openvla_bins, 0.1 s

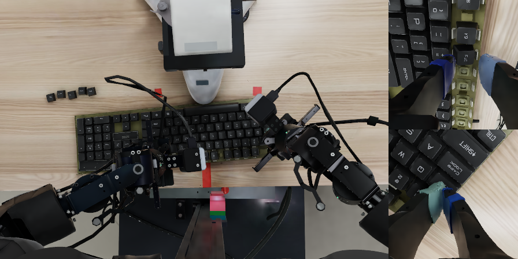R 160 5 810, -14 -13 98, 70 -71 1, 0. L -62 65 812, 16 2 99, 10 99 -4, 21. Camera 853, -4 -7 -100

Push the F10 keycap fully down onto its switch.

128 128 128 128 128 128 0 127 125 127 129 127 127 50
